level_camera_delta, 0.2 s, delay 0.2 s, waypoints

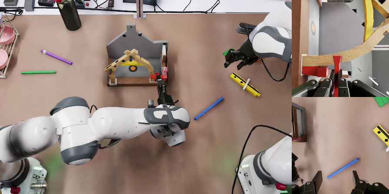R 397 888 604, -25 97 -1, 97 25 3, 61. L 75 1037 628, -23 -1 97, 1 -100 -1, 10. Camera 1147, 1 89 45, 100 -1 0

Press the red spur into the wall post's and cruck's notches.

R500500500499500500499 L499500506499499500490
